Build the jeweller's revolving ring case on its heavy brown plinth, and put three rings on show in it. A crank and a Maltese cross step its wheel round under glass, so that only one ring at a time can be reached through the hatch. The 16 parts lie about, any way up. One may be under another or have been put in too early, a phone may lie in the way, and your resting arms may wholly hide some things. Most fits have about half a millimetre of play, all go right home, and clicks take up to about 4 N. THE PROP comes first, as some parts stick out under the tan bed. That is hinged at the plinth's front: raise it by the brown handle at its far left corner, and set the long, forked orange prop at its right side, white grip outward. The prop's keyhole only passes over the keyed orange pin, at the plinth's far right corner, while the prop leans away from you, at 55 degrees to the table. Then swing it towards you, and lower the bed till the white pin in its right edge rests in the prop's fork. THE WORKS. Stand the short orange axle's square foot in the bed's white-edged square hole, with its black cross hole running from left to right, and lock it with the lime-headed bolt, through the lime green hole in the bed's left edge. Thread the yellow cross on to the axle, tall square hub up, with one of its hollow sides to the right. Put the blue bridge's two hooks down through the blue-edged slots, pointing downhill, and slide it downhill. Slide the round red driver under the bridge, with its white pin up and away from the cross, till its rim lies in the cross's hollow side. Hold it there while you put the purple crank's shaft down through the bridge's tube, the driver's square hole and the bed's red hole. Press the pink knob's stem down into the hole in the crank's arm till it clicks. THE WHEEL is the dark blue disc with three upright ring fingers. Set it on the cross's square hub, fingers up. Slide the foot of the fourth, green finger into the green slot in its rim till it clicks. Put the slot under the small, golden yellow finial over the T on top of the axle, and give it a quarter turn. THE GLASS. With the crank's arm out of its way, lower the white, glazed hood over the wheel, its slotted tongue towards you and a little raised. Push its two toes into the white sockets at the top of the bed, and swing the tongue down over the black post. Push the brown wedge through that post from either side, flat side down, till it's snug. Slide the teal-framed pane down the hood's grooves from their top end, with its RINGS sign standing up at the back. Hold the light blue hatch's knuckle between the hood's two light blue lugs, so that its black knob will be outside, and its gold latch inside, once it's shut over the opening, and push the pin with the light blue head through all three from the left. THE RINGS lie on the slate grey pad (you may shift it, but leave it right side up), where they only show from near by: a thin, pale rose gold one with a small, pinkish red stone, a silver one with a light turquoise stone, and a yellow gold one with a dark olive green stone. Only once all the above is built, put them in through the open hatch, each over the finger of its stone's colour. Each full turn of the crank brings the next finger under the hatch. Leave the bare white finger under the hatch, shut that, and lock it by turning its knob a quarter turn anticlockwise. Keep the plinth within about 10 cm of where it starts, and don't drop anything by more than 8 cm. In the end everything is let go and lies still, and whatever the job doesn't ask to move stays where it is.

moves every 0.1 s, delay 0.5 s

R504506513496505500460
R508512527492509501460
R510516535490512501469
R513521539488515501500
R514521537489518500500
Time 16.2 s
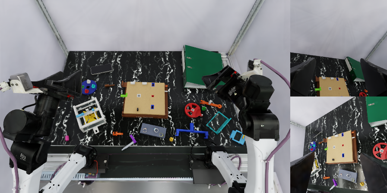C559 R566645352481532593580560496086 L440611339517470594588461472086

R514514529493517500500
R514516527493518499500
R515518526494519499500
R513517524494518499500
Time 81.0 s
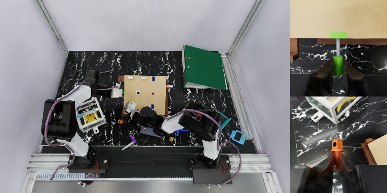C559 R470725346409531528534516593011 L461719385574562528494547412015

R544507506469514490490
R544503504470515492490
R542503502470515493490
R542503501470516494490
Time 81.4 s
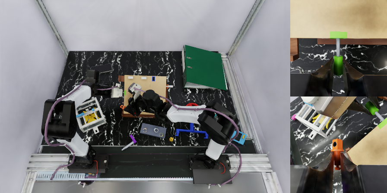C559 R476710358414537536548531582011 L461719385574562528494547412015

R542505498470516494490
R542506497470516495490
R541506495471517495490
R540506494471517496490
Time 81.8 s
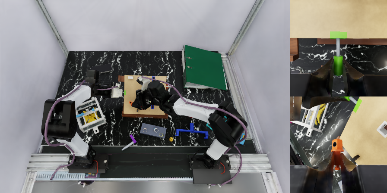C559 R486708362422551538561546564011 L461719385574562528494547412015

R539507492471517497490
R538506491472517498490
R538507490472518498490
R536507489472518498490
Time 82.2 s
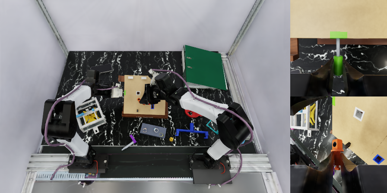C559 R497705365430561538571556541011 L461719385574562528494547412015

R535507489472518499490
R534507489472519500490
R533509487472519500490
R532509486472519500490
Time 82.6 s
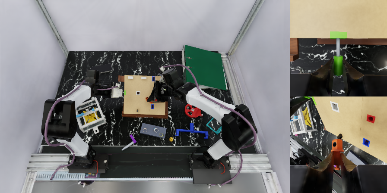C559 R507705366437569536577562515011 L461719385574562528494547412015

R530509485473519501490
R530509485473519501490
R529510484473520502490
R528512483473520502490
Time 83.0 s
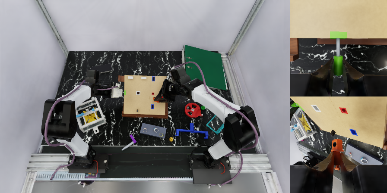C559 R516704366444576532577562488011 L461719385574562528494547412015

R527514481472520502490
R527517479471520502490
R527521477471520502490
R526524475470521503490
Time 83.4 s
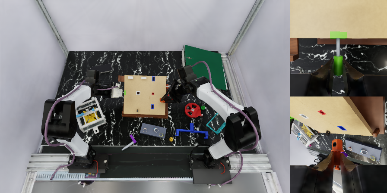C559 R525705366449581528571558461011 L461719385574562528494547412015

R525526474470521503490
R524526474470521504490
R523527473471521504490
R521529472470521504490
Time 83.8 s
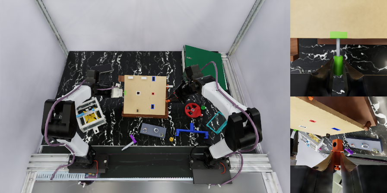C559 R532706366451584524560552439011 L461719385574562528494547412015

R520533470470521504490
R519534469470521505490
R518539466470522505490
R516540465472521506490
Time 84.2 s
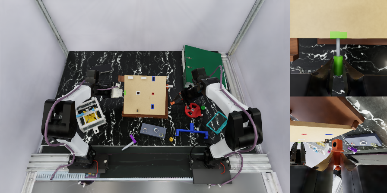C559 R539710364454587518544540420011 L461719385574562528494547412015

R511533470477516505490
R507528474480513505490
R505524477483511505490
R503522478485508505490
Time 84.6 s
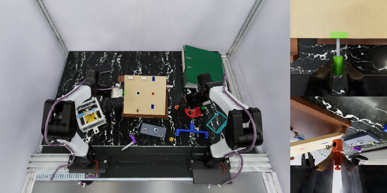C559 R545717360454588511525525407011 L461719385574562528494547412015

R502523477485506504490
R501522480487504504490
R500520481487504504490
R500520481488503503490
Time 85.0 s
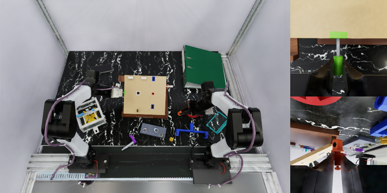C559 R549725356454588506509512401011 L461719385574562528494547412015

R500519481488503503490
R499519482489502503490
R499519481488502503490
R499518480488501503490
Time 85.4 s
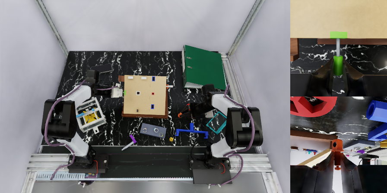C559 R550728354453588506505509401011 L461719385574562528494547412015

R499517480488501503490
R499515479488501503490
R499514479488501503490
R499512479488501503490
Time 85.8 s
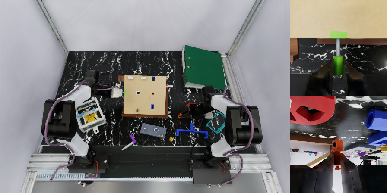C559 R550731355453588506504509400011 L461719385574562528494547412015

R499511478488501503490
R499511478488501503490
R499511478488501503490
R500510480489501503490
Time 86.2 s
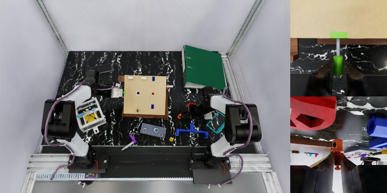C559 R550733355453588506504509400011 L461719385574562528494547412015

R500505486492501502490
R500501491495501501490
R500501493496500500490
R500501495
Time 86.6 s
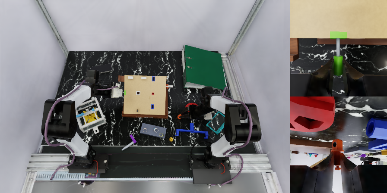C559 R550734354452588505504507400011 L461719385574562528494547412015

R501500497
R501500499
hold
hold
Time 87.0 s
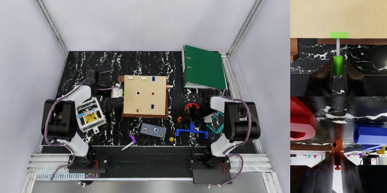C559 R550735351450587500502501400011 L461719385574562528494547412015

R501500502
R501500502
R501500502
R501500502
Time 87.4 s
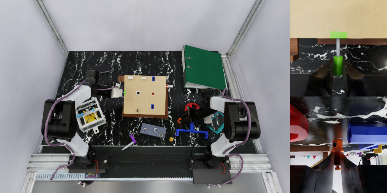C559 R550735350450587497502498400011 L461719385574562528494547412015

R501501502
R500500502
R500500502501500500514
R500500502501500500514
R500500502501500500513
R500500502
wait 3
R505497500
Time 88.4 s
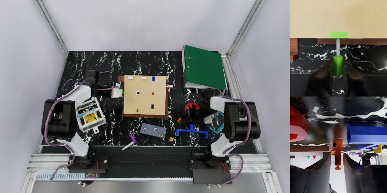C559 R550735350450587497502498400023 L461719385574562528494547412015

R510493499499500500500
R519485499
R524478499
R522477498
R516480495500497500500
R507485491499496501500
R502489491499496501500
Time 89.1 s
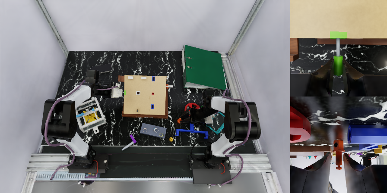C559 R551735350450587498501498400024 L461719385574562528494547412015

R500491494500497500500
R499492497
R499492499
R499492499
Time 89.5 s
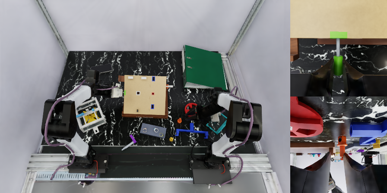C559 R558731352450587499499498400024 L461719385574562528494547412015

R499493499
R499495499
R499498499
hold
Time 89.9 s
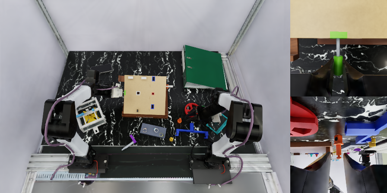C559 R559730350450587497501497400024 L461719385574562528494547412015

hold
hold
hold
R503496501502492498500
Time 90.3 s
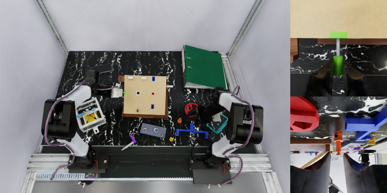C559 R559728350450587498501498400024 L461719385574562528494547412015

R507491502505485495500
R508489503507479493500
R506491500506476492500
R503495495504474492500
R501497494503473492500
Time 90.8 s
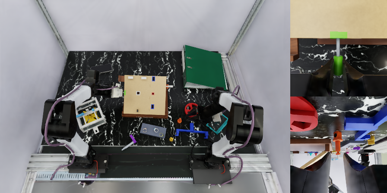C559 R559728350450587497502498400024 L461719385574562528494547412015

R500498495503473491521
R499499496503473491521
R498500497504473491515
R498501498504473491500
